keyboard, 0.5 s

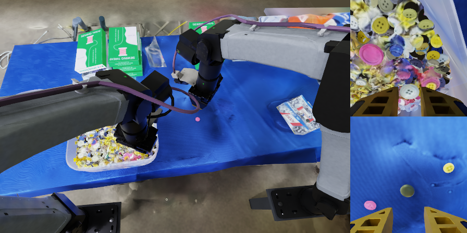R 111 515 318, 3 100 -3, 53 1 85, 26. L -78 498 158, -3 100 -4, 93 1 -37, 18. Camera 552, 4 89 45, 100 -4 0

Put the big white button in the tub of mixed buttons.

R> f11 L> f1 s1 x12
